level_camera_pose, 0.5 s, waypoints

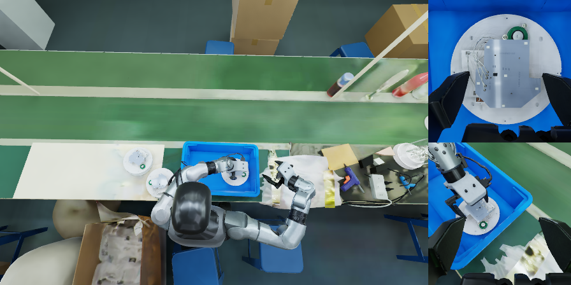R 269 813 161, -57 59 58, 72 2 69, 82. L 134 994 188, 42 91 -3, -7 -1 -100, 81. Camera 1041, 2 94 33, 100 -2 0
R567703290443559558572502569082 L533748297542591497493499400081

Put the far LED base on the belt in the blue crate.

R567703290443559557572502569082 L528731296544590494487499401082
